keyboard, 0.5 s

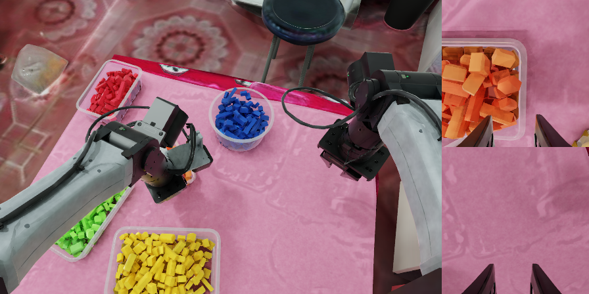R 226 548 236, 4 100 4, 76 0 -65, 28. L -107 620 234, 9 98 18, 50 11 -86, 32. Camera 702, 0 89 45, 100 0 0

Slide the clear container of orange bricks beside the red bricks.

R> f1 s1 L> d1
